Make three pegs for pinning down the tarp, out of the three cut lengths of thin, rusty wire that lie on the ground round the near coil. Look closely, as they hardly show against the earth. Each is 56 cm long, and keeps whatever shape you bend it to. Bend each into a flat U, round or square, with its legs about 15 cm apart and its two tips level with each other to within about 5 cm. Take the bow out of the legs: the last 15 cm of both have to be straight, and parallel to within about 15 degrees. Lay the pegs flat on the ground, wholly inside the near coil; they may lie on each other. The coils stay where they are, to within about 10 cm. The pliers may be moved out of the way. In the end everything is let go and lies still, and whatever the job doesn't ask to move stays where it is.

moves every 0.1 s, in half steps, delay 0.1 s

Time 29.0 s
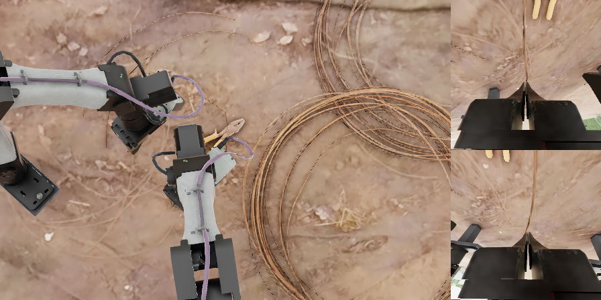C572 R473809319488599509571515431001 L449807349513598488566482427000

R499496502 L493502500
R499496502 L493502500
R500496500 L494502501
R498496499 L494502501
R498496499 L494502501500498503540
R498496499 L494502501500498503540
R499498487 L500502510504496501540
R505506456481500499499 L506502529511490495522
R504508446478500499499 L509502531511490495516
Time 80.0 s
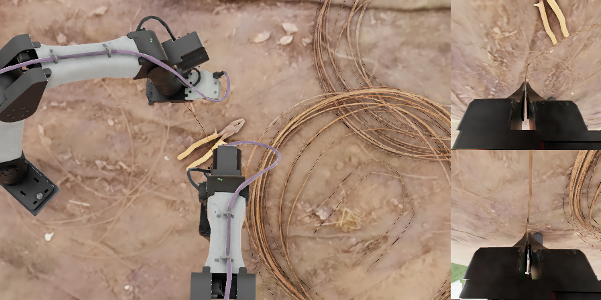C572 R492805299484599498599516493000 L465802376516599502498502400001

R499498504 L495500496
R499498504 L496500495
R499498504 L496500495
R499498504 L496500495
R501498506 L487500493496500502540
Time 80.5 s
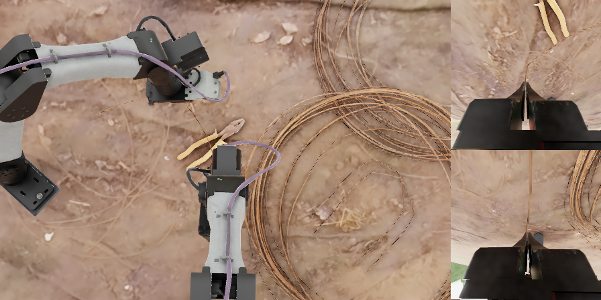C572 R491805299484599498598516492000 L465802376516599502498502400001

R502498504 L480502493495496504540
R508500499 L453504490490488507540
R523502482491504491500 L417506489487480518516
R525506476488506489500 L381506487481468523510
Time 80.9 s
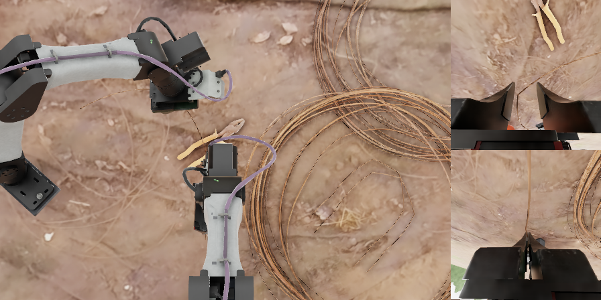C572 R488804304479598505598522497000 L466804374519598499501498400053

R525506476487504491500 L363496492479460522500
R523506475487504491500 L351490494478454524500
R518506479489504492500 L349492490476452522500
R512504484492502494500 L362494482476458522500
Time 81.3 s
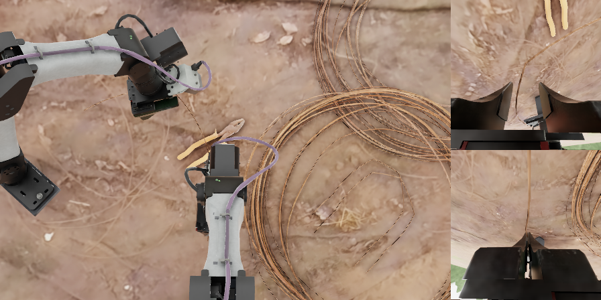C572 R490804302481598504598519495000 L453805374516598494520491402054

R505504489495502496500 L370496478475464524500
R502504494 L396494476479474522500
R501504496 L410492474482482521500
R500504497 L423490474485490521500
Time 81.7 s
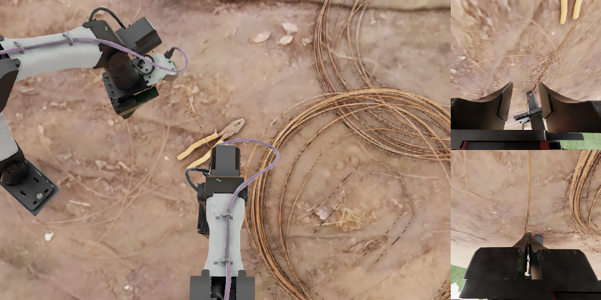C572 R491804301483599502598517495000 L441806374516598489538484409054

R498504496 L432488475488494521500
R498504496 L436486476488496521500
R498504496 L436488476488498521500
R498504496 L436488476488498521500
